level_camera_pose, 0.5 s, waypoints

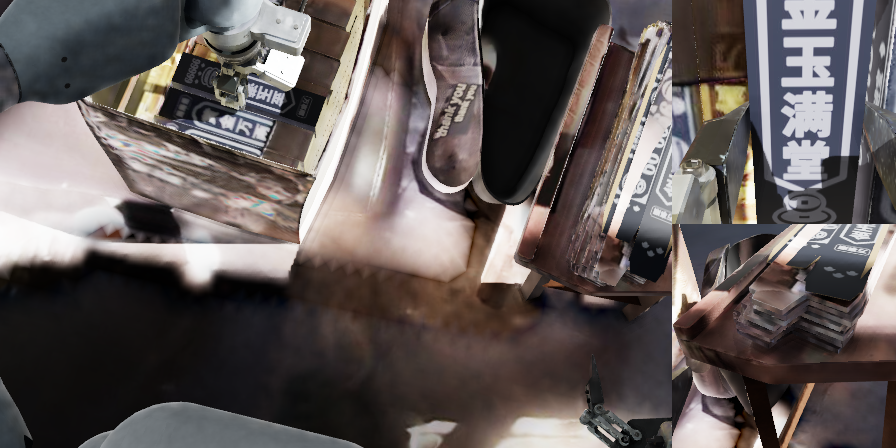R 335 1083 127, -3 28 96, 100 1 3, 101. L -117 1200 485, 0 100 0, -32 0 -95, 48. Camera 1465, 0 97 25, 100 0 0
R584771282497528596600501503101 L471800371500600500468500405048

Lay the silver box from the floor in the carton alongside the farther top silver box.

L471796371500600499468500405046
